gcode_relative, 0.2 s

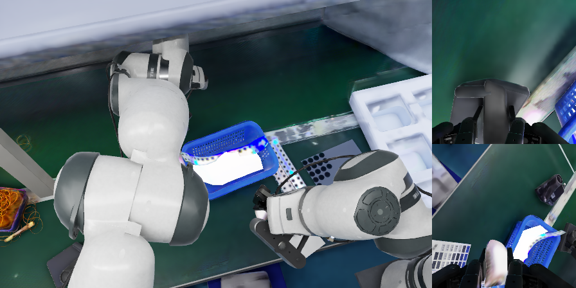R 252 -36 225, 37 25 -89, 71 54 45, 28. L 626 105 73, -13 13 -98, -82 -57 3, 37. Camera 37 141 1045, 44 -13 -89, -29 -96 0

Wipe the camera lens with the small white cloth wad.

T1 G91 G1 X0.4 Y-0.1 Z-0.1 A0.0 B-0.1 C0.0 S0.0
T2 G91 G1 X7.8 Y-25.1 Z-6.0 A0.8 B-0.2 C-6.4 S0.0
